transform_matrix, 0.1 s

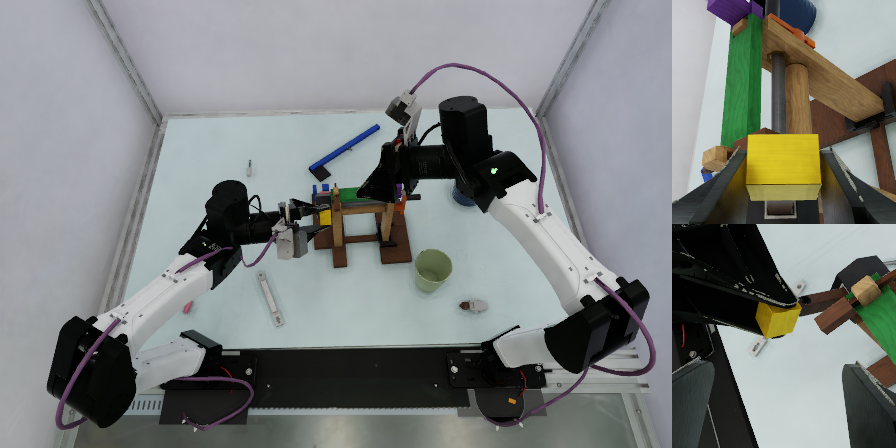R 271 -36 320, 25 91 -34, 79 -39 -47, 58. L 249 48 239, 17 -98 -13, -72 -3 -70, 30. Camera -185 7 961, 50 2 -87, 0 -100 -3
right matrix: 0.556 0.793 0.249 0.271 0.155 -0.393 0.906 -0.036 0.816 -0.466 -0.342 0.320; gripper: 0.058
left matrix: -0.679 -0.715 0.166 0.249 -0.209 -0.029 -0.978 0.048 0.704 -0.698 -0.130 0.239; gripper: 0.030

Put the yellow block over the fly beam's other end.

right gripper: 0.060
left matrix: -0.682 -0.712 0.167 0.251 -0.209 -0.029 -0.978 0.048 0.701 -0.702 -0.129 0.239; gripper: 0.000
